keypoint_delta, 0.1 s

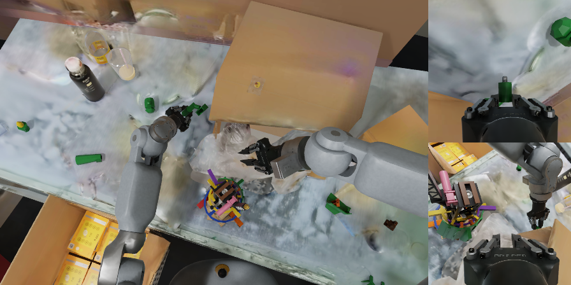R 76 894 284, -55 80 24, -31 -46 83, 21. L -92 1102 528, 31 68 67, -66 -35 67, 24. Camera 1158, 0 94 34, 100 0 0

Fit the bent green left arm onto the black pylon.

R500500500501502496499498504 L498466491499508489466495522
